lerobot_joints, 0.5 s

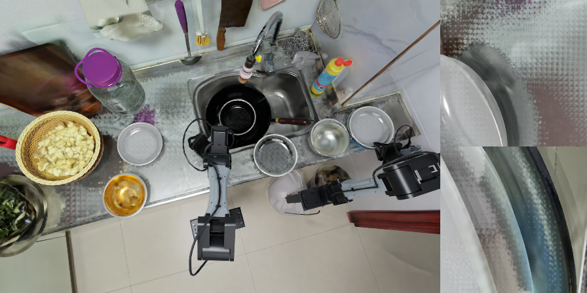R joints -85 99 47 -32 -44 7, 141 -496 45, 70 -1 -71, -71 0 -70, 10. L joints -16 77 41 -23 -35 45, 320 239 115, 57 44 -70, -54 -44 -72, 46. Camera 56 207 1085, 23 -6 -97, -25 -97 0
{"right_j1.pos": -85.3, "right_j2.pos": 98.7, "right_j3.pos": 46.9, "right_j4.pos": -32.5, "right_j5.pos": -44.5, "right_j6.pos": 7.1, "right_grip.pos": 10, "left_j1.pos": -15.9, "left_j2.pos": 77.4, "left_j3.pos": 41.4, "left_j4.pos": -22.8, "left_j5.pos": -35.3, "left_j6.pos": 45.5, "left_grip.pos": 46}

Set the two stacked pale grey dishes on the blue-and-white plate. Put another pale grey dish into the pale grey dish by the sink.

{"right_j1.pos": -85.3, "right_j2.pos": 98.7, "right_j3.pos": 46.9, "right_j4.pos": -32.5, "right_j5.pos": -44.5, "right_j6.pos": 7.1, "right_grip.pos": 0, "left_j1.pos": 0.4, "left_j2.pos": 78.1, "left_j3.pos": 38.7, "left_j4.pos": -16.0, "left_j5.pos": -28.4, "left_j6.pos": 56.3, "left_grip.pos": 46}
